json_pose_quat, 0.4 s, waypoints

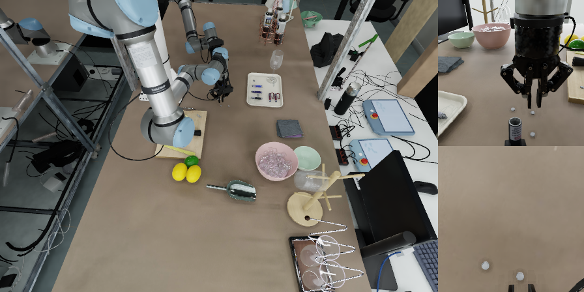R 367 -135 43, 0 0 -100, -94 -33 0, 18. L 361 24 110, 30 -83 -48, -95 -32 -4, 12. Camera 417 -1132 1011, -3 57 -82, 100 6 0
{"right": {"position": [0.367, -0.135, 0.043], "rotation": [0.001, 0.815, -0.580, 0.000], "gripper": 0.018}, "left": {"position": [0.361, 0.024, 0.110], "rotation": [0.285, 0.692, -0.509, 0.425], "gripper": 0.012}}

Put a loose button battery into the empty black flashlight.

{"right": {"rotation": [0.001, 0.814, -0.580, 0.000]}, "left": {"position": [0.349, 0.021, 0.125], "rotation": [0.334, 0.666, -0.478, 0.466], "gripper": 0.000}}
